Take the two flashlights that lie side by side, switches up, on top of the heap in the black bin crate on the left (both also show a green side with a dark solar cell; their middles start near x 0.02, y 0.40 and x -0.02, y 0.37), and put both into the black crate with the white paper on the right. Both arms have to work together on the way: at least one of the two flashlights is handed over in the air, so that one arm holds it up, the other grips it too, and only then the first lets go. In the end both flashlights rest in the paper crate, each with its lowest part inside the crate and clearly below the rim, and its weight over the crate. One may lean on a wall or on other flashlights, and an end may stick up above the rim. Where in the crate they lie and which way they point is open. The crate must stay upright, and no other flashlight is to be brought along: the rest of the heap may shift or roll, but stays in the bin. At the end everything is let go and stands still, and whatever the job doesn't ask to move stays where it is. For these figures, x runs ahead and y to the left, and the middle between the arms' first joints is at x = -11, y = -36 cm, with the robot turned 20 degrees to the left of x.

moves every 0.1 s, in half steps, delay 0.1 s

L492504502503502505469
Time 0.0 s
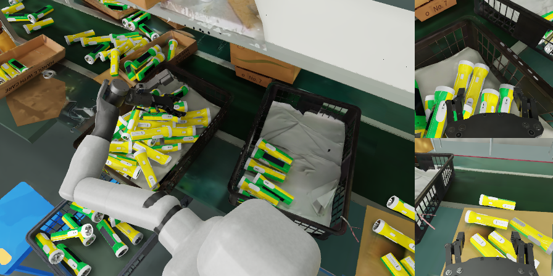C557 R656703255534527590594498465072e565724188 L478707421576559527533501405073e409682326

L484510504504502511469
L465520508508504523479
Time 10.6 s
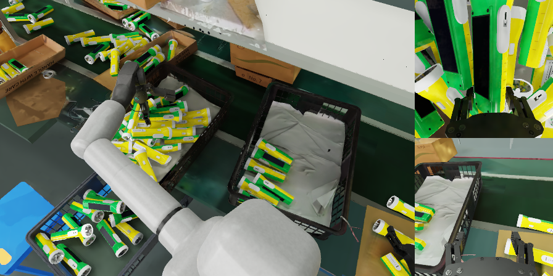C557 R640694295521532592596508475072e579724196 L437740431502600507514506401048e421661349

L507458505519504489490
L509456504519504489490
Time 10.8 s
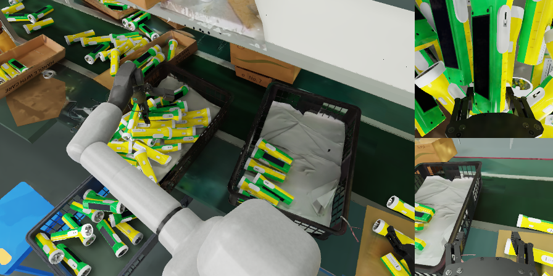C557 R640694295521532592596508475072e579724196 L437737431505599513513512402048e417662345

L509462504516502491490
L507476505510500494490
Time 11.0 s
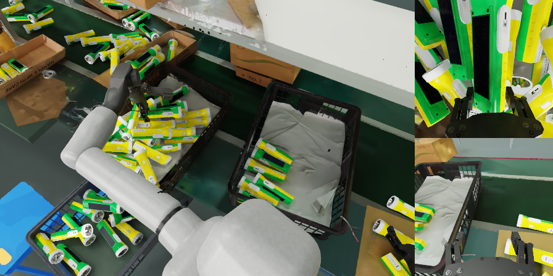C557 R640694295521532592596508475072e579724196 L438733431508598518512517402048e415663342

L503488505e496512493
L502494503
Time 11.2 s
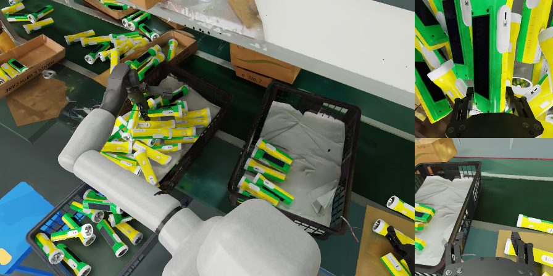C557 R640694295521532592596508475072e579724196 L438732432509598519512518402048e414664341

L504496503
L504496503
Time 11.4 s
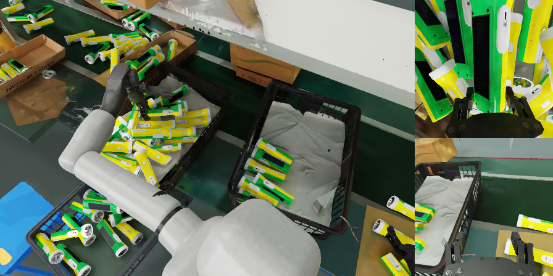C557 R640694295521532592596508475072e579724196 L438732432509598520512519403048e414665341

L501496502
hold
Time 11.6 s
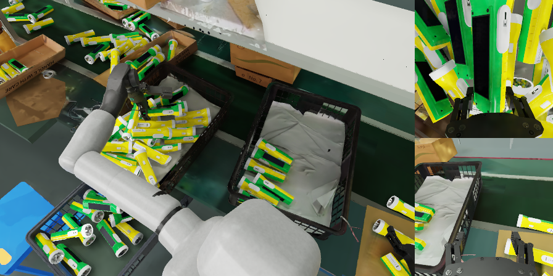C557 R640694295521532592596508475072e579724196 L438732432509598520512519403048e414665340

hold
R498498505 L506484503503500496490
R497496511 L513472502508500493490
R492492523501498502500 L532442505516498484490
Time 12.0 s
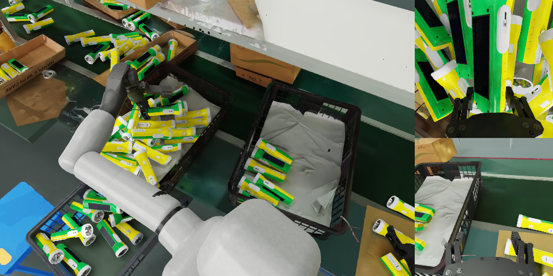C557 R640694295521532592596508475072e579724197 L439730432511597521513520403048e413665340

R488490532499496503500 L546416504523496476490
R484486545499496503500 L573398500527494471490
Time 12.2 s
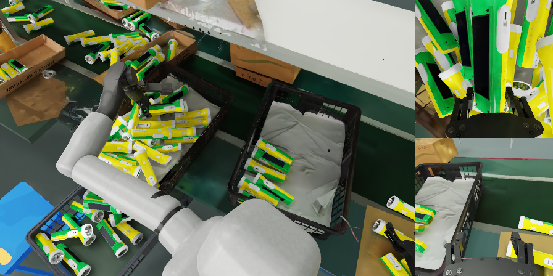C557 R639693298520532592597509476072e581724199 L442724432516595527515525404048e412667337

R483484555500496504500 L592394492528492468490
R476482568500494504500e534496545 L615412480525494470490
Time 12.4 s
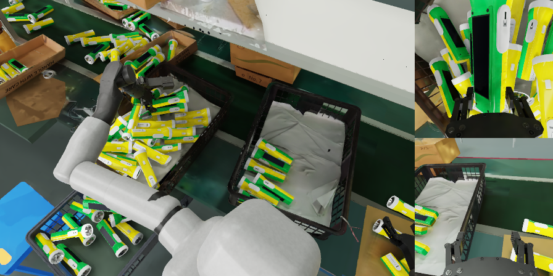C557 R637691304518533593597510477072e584724203 L453712432527588539523533408048e409670332

R473480575500494504500e553478516 L623432470520496475490e490506478
R468480578498492505500 L633454460512498480490e495498491
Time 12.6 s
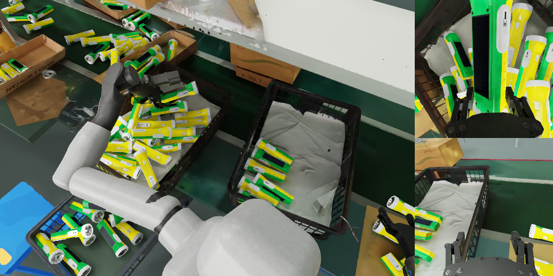C557 R635689312516532593597513479072e589722206 L465704429535581546529537412048e409671330

R470484574496492505500 L628470454507496484490
R468484575497492504500 L633476451504496482490
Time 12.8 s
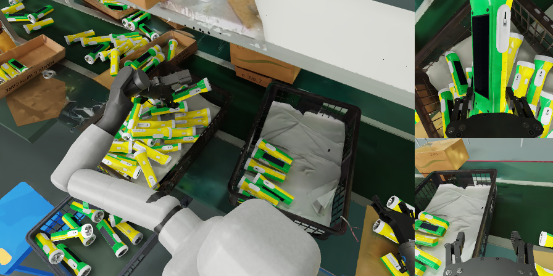C557 R632687317514533593597514481072e594720207 L474701426538579548533537413048e408672330

R467484576497494504500 L638476448500498479490
R462484576498494505500 L638480448495498478490
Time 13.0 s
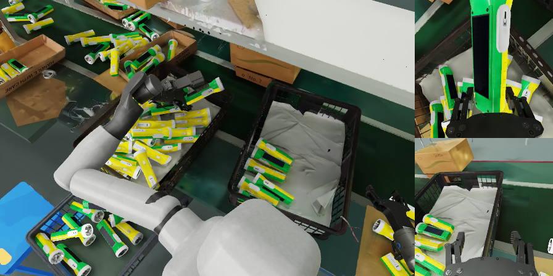C557 R629685327511534593597515483072e599716212 L491699420544575549539534414048e410673332

R459484575500492504500 L636480448493498474490
R455486575500492504492 L635482446486498471490
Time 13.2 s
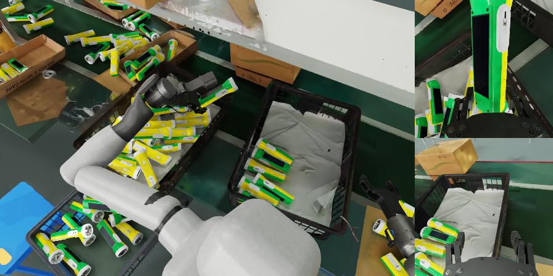C557 R625683334508535593597517485072e602715218 L505697415550573548543527414048e413675337

R454486574499492507492e520482560 L633486442483500469490
R449486572499492507494e515482560 L625490444477500467490e520470537
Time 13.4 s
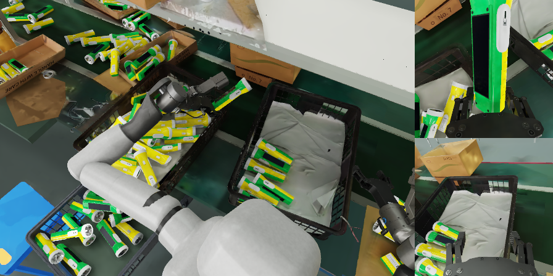C557 R621682340506535594597518487068e603714222 L515696410556570544546518413048e415675340

R449488569498494505500 L619494443473498464490e515454531
R441490567498492505500 L604506449471498468490
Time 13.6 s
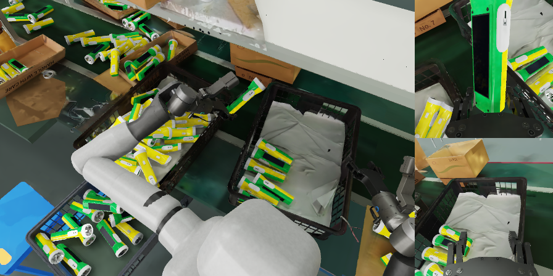C557 R615681348503535593597521489065e604713230 L531694403568564537548499412048e417672344

R439492564498492505500e497490557 L596514447468500467490
R436496561500492504500e498488547 L594514450468500467490
